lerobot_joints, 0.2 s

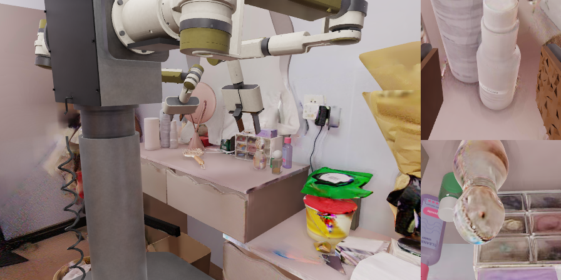R joints -5 71 -108 -118 -90 89, 484 -122 164, 38 -1 -92, 1 100 -1, 66. L joints 13 74 -89 148 -125 58, 515 335 168, 37 76 -53, 90 -44 0, 39. Camera -362 -719 322, 72 67 -19, 68 -73 0
{"right_j1.pos": -5.4, "right_j2.pos": 70.6, "right_j3.pos": -107.8, "right_j4.pos": -117.9, "right_j5.pos": -89.7, "right_j6.pos": 88.9, "right_grip.pos": 79, "left_j1.pos": 12.7, "left_j2.pos": 73.7, "left_j3.pos": -88.5, "left_j4.pos": 147.6, "left_j5.pos": -125.2, "left_j6.pos": 57.6, "left_grip.pos": 47}

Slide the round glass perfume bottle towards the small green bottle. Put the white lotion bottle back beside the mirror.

{"right_j1.pos": -4.7, "right_j2.pos": 70.4, "right_j3.pos": -107.9, "right_j4.pos": -117.3, "right_j5.pos": -89.6, "right_j6.pos": 88.6, "right_grip.pos": 77, "left_j1.pos": 12.7, "left_j2.pos": 73.7, "left_j3.pos": -88.5, "left_j4.pos": 147.6, "left_j5.pos": -125.2, "left_j6.pos": 57.6, "left_grip.pos": 45}
